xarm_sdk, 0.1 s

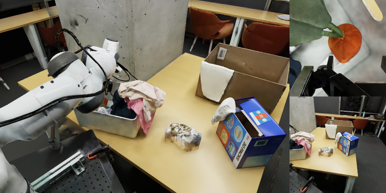R 474 562 123, -26 10 -96, -14 98 14, 82. Camera 226 -446 870, 38 69 -62, 88 -48 0
arm.set_servo_cartesian([474.4, 561.8, 123.0, 171.7, -13.9, -170.0])
arm.set_gripper_position(779)

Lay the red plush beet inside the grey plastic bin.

arm.set_servo_cartesian([472.7, 545.1, 210.2, 172.2, -15.5, -170.6])
arm.set_gripper_position(782)
